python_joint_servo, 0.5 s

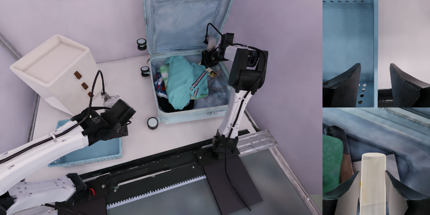R joints -24 123 92 -19 -30 -27, 512 -449 71, 71 24 -66, 27 -96 -6, 34. L joints -59 76 55 -50 -29 -48, 185 111 123, 58 -1 -82, -9 -99 -5, 40. Camera -116 3 720, 51 -15 -85, -27 -96 0
right.servo_j([-0.413, 2.153, 1.600, -0.328, -0.519, -0.466])
right.gripper.move(0.034)
left.servo_j([-1.023, 1.321, 0.963, -0.868, -0.502, -0.830])
left.gripper.move(0.040)

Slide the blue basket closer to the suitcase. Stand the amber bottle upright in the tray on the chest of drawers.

right.servo_j([-0.419, 2.158, 1.628, -0.362, -0.513, -0.479])
right.gripper.move(0.049)
